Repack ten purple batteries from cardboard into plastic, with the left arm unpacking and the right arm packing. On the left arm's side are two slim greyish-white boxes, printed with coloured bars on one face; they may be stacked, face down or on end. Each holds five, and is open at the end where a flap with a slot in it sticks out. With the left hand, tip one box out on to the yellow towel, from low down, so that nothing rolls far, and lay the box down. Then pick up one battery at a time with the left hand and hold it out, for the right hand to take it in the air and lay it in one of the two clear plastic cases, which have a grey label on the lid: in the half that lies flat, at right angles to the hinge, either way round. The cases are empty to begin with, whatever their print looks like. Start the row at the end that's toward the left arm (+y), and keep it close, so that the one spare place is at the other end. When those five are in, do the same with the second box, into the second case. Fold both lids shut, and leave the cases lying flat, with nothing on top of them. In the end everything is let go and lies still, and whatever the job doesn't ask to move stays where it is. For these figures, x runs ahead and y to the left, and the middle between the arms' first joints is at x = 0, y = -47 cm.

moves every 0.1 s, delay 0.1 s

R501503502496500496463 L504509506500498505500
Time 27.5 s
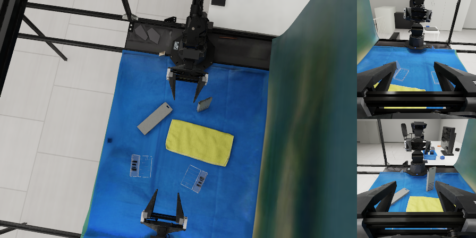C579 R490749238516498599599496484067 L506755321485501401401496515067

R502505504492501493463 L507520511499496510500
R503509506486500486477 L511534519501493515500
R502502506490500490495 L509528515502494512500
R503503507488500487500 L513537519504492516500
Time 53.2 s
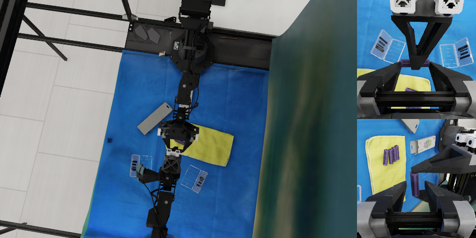C579 R497780275514563576507423563031 L498779276487565425401498516048

hold
hold
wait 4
R501499500500500501478
R501500500500500500478
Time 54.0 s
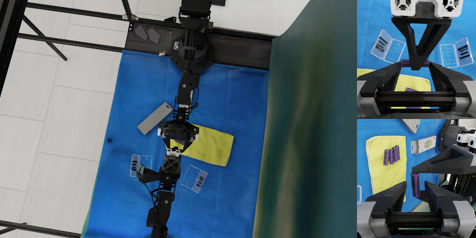C579 R497780275513564576507423563025 L498779276487565425401498516048

R501500500500501500489
hold
hold
hold
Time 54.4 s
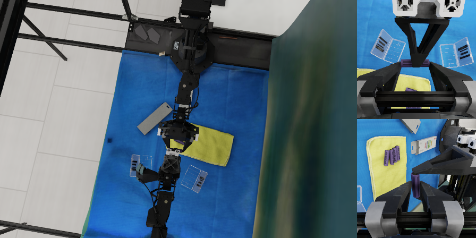C579 R497780275513564576507423564013 L498779276487565425401498516048

R500500500500500500504
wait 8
L500500499500500500519
L500501500500500500519
L499500500500500500512
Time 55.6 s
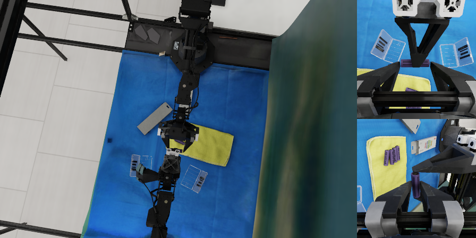C579 R497780275513564576507423564012 L498779276487565425401498516058

hold
hold
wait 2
R500502488 L501504513501501500500
R499507477499501500500 L505508526503500499500
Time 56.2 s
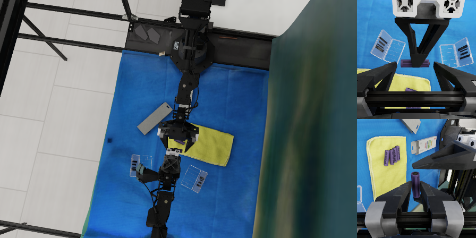C579 R497780275513564576508423564012 L498779277487565425401498516065

R508520471490506500500 L507526534513501497500
R519533471481511499500 L508544536523501496500
R529545473474514498500 L508559537532501495500
R535550476470515497500 L510566535536501494500
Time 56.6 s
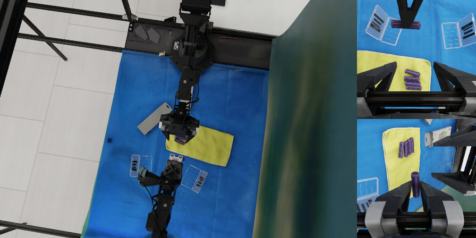C579 R500787267519574565515432572012 L499789288488578439402498517065

R537548480470515497500 L510560530533502494500
R536546481471516497500 L509551525529502494500
R527543486478512497500 L508535516521501496500
R518542489485507498500 L507524510515500497500
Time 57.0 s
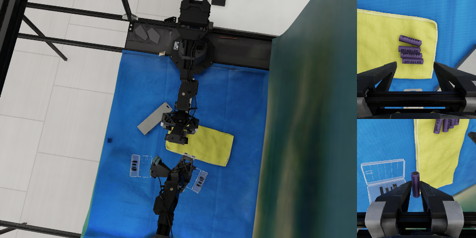C579 R512804260531590531530460587012 L501809299493596473402498519065

R508532494492503499500 L506512504508500498500
R504525497496501499500 L505505500503499499500
R502513499 L505500498
R500506498 L504499498
